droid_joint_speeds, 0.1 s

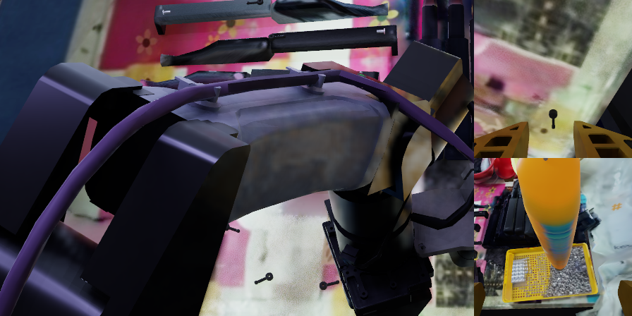R joints -41 40 64 -66 -33 -25, 191 -218 311, 83 0 -56, 0 -100 -1, 93. L joints -29 94 49 -44 0 41, 227 44 25, 2 -1 -100, -94 -34 -2, 28. Camera -109 2 714, 55 22 -81, 12 -98 -18

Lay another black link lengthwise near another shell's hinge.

[0.00, 0.00, 0.00, 0.00, 0.00, 0.00, 0.00, -0.02, 0.01, 0.04, -0.05, -0.03, -0.03, 0.70]
